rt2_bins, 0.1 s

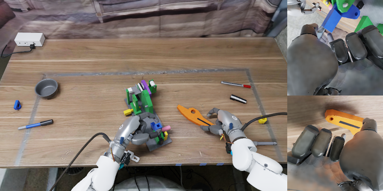R 479 -250 29, 30 40 -87, -81 59 0, 54, tips -49 -130 237, -46 -196 238, -14 -141 137, 7 -140 130, 21 -146 122. L 422 -35 115, 16 -87 -46, 98 19 -1, 30, tips -60 150 219, -60 189 219, -25 149 131, -6 151 126, 10 156 118. Camera 37 28 877, 57 -1 -82, -3 -100 0

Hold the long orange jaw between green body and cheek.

0 128 129 125 128 128 128 103 128 128 128 128 128 128 128 128 128 128 128 128 128 128 128 128 128 128 128 128 128 168 128 128 128 128 128 128 128 128 128 128 128 128 128 128 128
